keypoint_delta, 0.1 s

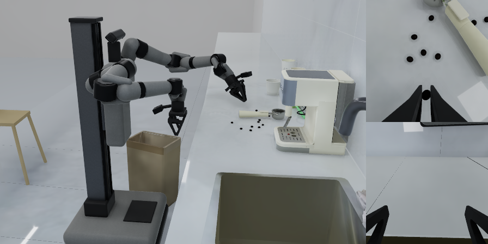R -23 588 1511, 0 100 -1, 13 1 99, 89. L 303 516 1739, 53 74 -41, -61 -1 -80, 9. Camera 573, 0 34 94, 100 0 0

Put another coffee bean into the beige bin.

L494489511507500509499500499
